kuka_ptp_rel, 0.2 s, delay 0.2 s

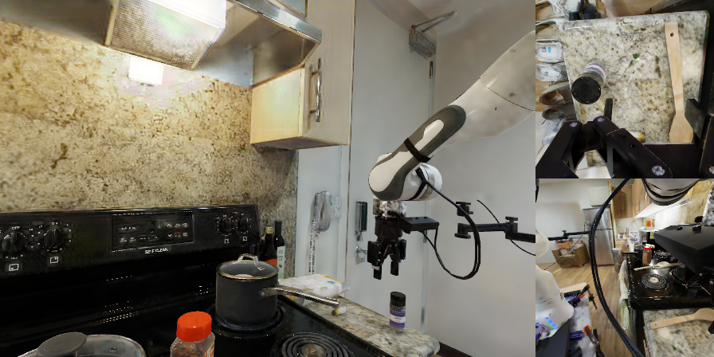R joints -12 1 -30 -130 2 132 -11, 391 -344 181, 1 1 -100, 51 86 1, 75. Camera 342 505 439, 46 -89 1, -89 -46 4

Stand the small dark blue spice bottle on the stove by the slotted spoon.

PTP_REL {A1 -1.28, A2 1.51, A3 -0.30, A4 1.00, A5 1.23, A6 0.17, A7 -2.27}
GRIP(75.8)
